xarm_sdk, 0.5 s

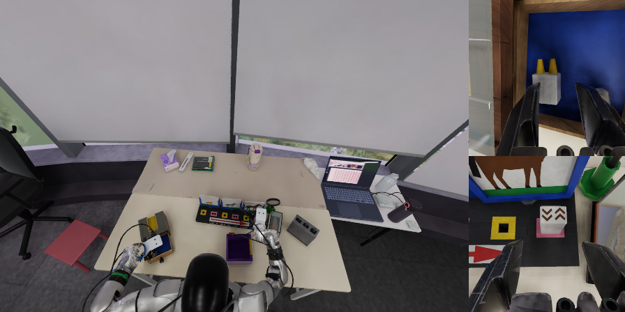R 356 -181 74, 65 -2 -76, -4 -100 -1, 54. L 199 324 37, 44 -12 -89, -77 -56 -30, 32. Camera -56 -62 1019, 67 3 -74, 8 -100 3
right.set_servo_cartesian([356.0, -181.3, 73.9, -179.6, -40.8, -2.7])
right.set_gripper_position(569)
left.set_servo_cartesian([198.6, 323.6, 36.7, -161.2, -19.7, -60.8])
left.set_gripper_position(335)

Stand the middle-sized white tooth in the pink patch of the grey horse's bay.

right.set_servo_cartesian([355.8, -181.3, 73.6, -179.6, -40.7, -2.6])
right.set_gripper_position(576)
left.set_servo_cartesian([203.1, 331.2, 40.7, -159.8, -19.3, -60.7])
left.set_gripper_position(324)
